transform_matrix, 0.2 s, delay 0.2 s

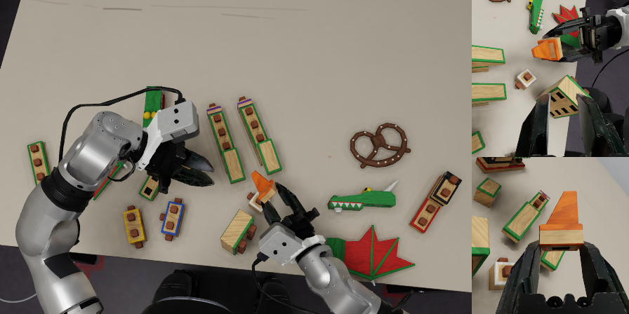R 281 -77 145, 81 52 -27, 57 -59 58, 31. L 283 31 229, -10 -79 -60, -91 -17 38, 22. Camera 99 -30 919, 30 3 -95, 9 -100 0
right matrix: -0.136 0.567 0.812 0.281 0.624 -0.588 0.515 -0.077 0.770 0.577 -0.274 0.145; gripper: 0.031
left matrix: 0.401 -0.910 -0.101 0.283 -0.586 -0.170 -0.792 0.031 0.704 0.377 -0.602 0.229; gripper: 0.022

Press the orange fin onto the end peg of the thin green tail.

right matrix: -0.574 0.483 0.661 0.277 0.631 -0.253 0.733 -0.041 0.522 0.838 -0.159 0.179; gripper: 0.000
left matrix: 0.390 -0.915 -0.102 0.283 -0.589 -0.162 -0.792 0.029 0.708 0.369 -0.602 0.231; gripper: 0.021
